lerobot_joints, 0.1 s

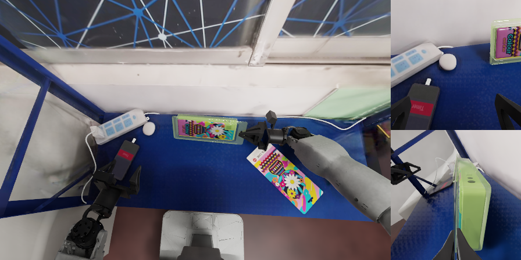R joints -43 -47 83 67 -83 8 68, 540 -145 75, 5 100 -1, 84 -5 -54, 2. L joints -39 19 5 -130 17 26 3, 393 259 153, 89 -18 -43, -19 -98 0, 89. Camera 338 -4 776, 29 6 -96, 5 -100 -4
{"right_j1.pos": -42.7, "right_j2.pos": -47.4, "right_j3.pos": 82.9, "right_j4.pos": 66.9, "right_j5.pos": -82.8, "right_j6.pos": 7.9, "right_j7.pos": 67.8, "right_grip.pos": 3, "left_j1.pos": -39.5, "left_j2.pos": 19.4, "left_j3.pos": 5.0, "left_j4.pos": -130.4, "left_j5.pos": 16.9, "left_j6.pos": 25.8, "left_j7.pos": 2.7, "left_grip.pos": 99}

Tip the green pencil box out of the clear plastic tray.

{"right_j1.pos": -42.4, "right_j2.pos": -47.4, "right_j3.pos": 82.3, "right_j4.pos": 66.4, "right_j5.pos": -82.4, "right_j6.pos": 11.3, "right_j7.pos": 68.6, "right_grip.pos": 0, "left_j1.pos": -39.5, "left_j2.pos": 19.4, "left_j3.pos": 5.0, "left_j4.pos": -130.4, "left_j5.pos": 16.9, "left_j6.pos": 25.8, "left_j7.pos": 2.7, "left_grip.pos": 100}
